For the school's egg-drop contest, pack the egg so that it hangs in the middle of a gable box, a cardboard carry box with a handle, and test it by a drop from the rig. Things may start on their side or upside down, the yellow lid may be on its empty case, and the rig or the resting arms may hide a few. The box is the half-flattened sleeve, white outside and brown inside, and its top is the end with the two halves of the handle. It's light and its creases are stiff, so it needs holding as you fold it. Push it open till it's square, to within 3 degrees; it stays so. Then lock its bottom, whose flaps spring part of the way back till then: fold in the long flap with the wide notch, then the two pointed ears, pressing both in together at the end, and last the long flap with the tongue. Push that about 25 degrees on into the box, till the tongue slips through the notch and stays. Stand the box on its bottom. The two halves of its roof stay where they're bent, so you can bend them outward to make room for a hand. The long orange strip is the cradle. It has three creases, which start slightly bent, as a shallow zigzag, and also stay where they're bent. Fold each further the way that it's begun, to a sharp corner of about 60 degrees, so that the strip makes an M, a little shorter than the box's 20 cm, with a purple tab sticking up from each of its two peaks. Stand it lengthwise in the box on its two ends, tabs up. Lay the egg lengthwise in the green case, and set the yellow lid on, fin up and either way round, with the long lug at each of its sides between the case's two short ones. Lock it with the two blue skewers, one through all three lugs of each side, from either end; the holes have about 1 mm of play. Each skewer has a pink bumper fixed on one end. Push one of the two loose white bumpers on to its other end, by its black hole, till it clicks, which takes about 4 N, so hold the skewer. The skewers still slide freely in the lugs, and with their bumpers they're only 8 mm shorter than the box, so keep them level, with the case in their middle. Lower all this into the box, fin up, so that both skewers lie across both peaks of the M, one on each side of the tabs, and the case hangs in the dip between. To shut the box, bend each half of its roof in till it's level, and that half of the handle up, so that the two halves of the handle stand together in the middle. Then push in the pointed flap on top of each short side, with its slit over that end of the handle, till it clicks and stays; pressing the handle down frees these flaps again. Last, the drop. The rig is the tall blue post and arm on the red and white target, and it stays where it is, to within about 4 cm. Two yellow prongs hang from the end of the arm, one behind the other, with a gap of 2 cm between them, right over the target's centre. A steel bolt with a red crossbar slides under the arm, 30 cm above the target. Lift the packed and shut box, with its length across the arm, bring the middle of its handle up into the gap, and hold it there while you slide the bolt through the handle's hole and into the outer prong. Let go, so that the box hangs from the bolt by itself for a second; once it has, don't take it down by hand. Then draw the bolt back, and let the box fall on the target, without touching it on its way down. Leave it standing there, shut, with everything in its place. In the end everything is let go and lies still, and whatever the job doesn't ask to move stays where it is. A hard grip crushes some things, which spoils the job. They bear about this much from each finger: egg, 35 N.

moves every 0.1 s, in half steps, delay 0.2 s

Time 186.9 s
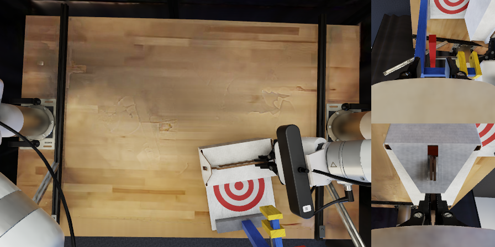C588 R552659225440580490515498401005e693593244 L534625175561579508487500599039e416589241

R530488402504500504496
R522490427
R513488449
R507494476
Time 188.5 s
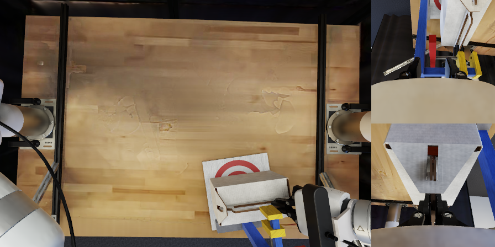C588 R561656201439579493513501401005e698598243 L535625175561579508487500599039e417590241

R498440498 L526546504
R498440498 L516548505
R498442498 L508546504
R498454498 L502534502
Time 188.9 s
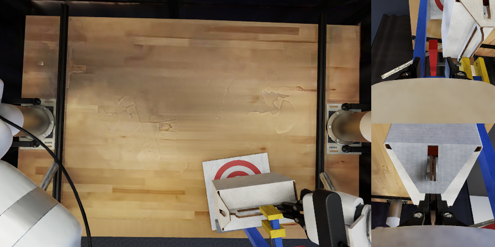C588 R561646201439579493513501401005e699600243 L539633175561579508487500599039e419592241

R498462496 L500526502
R498480498 L500512500
R498492498 L500506500
L500500500
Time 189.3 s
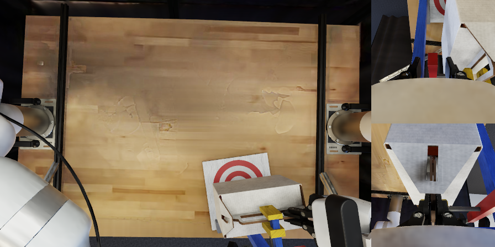C588 R561638200439579493513500401005e699600242 L540639176561579508487500599039e420592241

hold
L500500500500502498477
L500500500500502498477
L498500502500500500484
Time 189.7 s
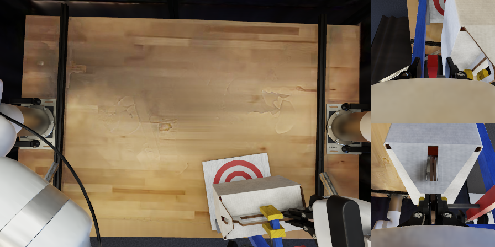C588 R560637200439579492513500401005e699599242 L540640176561579508487500599036e420592241

L500498500500500500495
hold
hold
hold
